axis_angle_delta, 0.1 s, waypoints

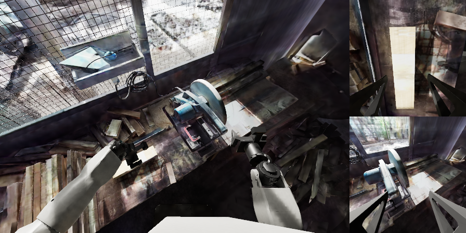R 452 -247 360, 94 1 -35, 0 -100 -1, 89. L 412 295 108, 10 -17 -98, -87 -49 0, 87. Base. Camera 159 57 949, 54 1 -84, 0 -100 -1

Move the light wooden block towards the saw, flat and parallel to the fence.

left position: -0.5 3.4 -1.7; rotation: 0.86 0.49 0.14 1.4; gripper: 9.0
